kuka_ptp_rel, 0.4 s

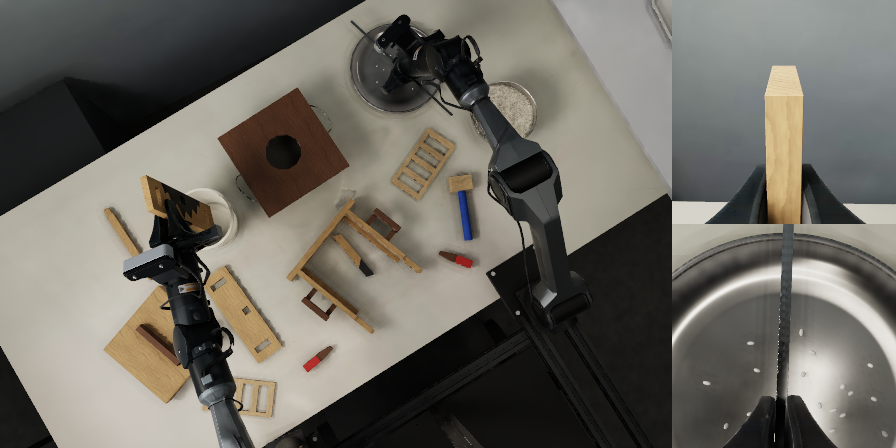R joints -3 141 -119 12 52 -24, 572 -302 53, 39 11 -92, 25 -97 0, 4. L joints 2 92 -63 35 -15 -47, 495 221 302, 95 -23 -19, -18 -95 25, 12. Camera 247 52 1331, 8 -5 -100, -52 -86 0

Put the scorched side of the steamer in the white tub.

R: GRIP(0.0)
L: PTP_REL {A1 1.79, A2 1.40, A3 0.23, A4 0.22, A5 -2.87, A6 -0.85}
L: GRIP(0.0)
